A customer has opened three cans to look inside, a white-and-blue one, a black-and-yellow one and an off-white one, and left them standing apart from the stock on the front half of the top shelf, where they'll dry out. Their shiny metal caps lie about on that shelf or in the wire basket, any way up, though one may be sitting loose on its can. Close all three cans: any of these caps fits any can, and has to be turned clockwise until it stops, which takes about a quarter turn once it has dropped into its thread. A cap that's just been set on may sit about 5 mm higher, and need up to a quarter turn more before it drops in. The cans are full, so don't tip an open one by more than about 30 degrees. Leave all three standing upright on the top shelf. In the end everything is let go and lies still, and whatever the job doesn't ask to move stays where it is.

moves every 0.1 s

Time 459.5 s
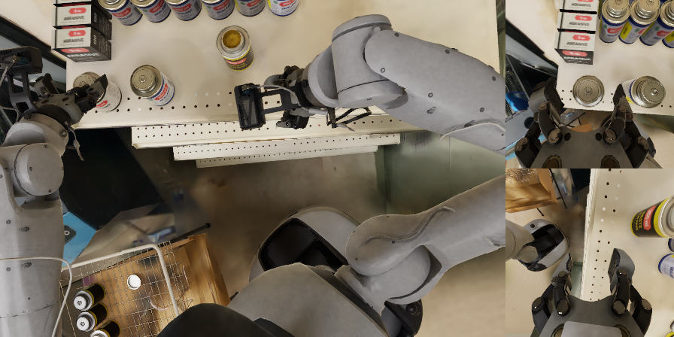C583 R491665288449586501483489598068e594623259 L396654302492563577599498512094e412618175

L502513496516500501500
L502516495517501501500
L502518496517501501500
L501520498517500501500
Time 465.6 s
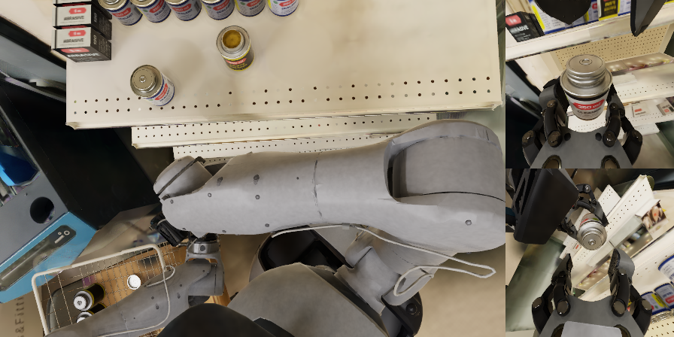C583 R454681252479597510431478569068e539591251 L449698257502494600599516499067e395650165

R495511500501499499500 Le507490511
R496512499 Le509487514
R496510499 L501498501
R497508499
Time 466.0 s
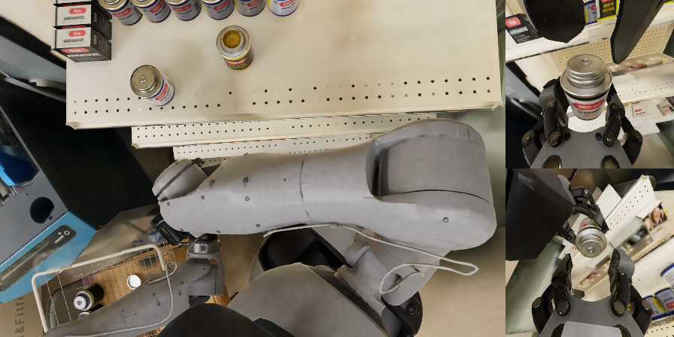C583 R452685252480597511430478568068e536591251 L450698257503494600599517498067e397647168

R498506500
R498506500500499499500 Le509488512
R498506499 Le510487514
R497506499
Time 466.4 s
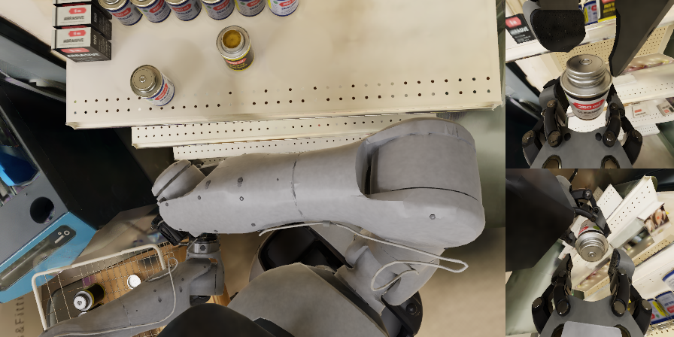C583 R452688252481598511429479568068e534592251 L450698257503494600599517498067e399645170

R497504500
R499502500
hold
hold
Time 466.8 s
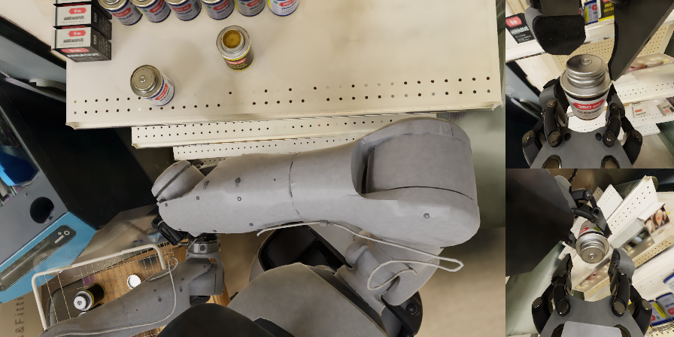C583 R451689252481598511429479568068e533592251 L450698257503494600599517498067e399644171

hold
hold
hold
hold
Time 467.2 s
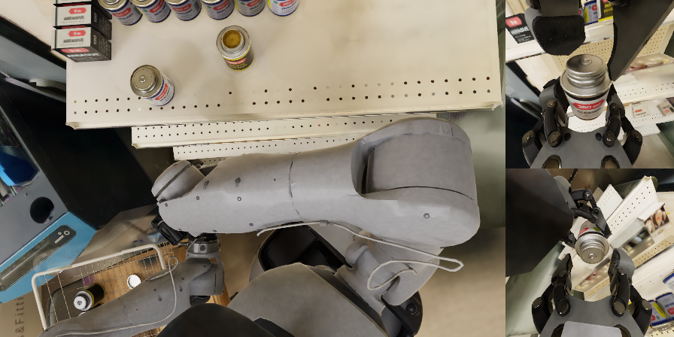C583 R451689252481598511429479568068e533592251 L450698257503494600599517498067e399644171

R500500500501500500460
R499502500501500500460
R500502500500499500460
R500501499500499500460
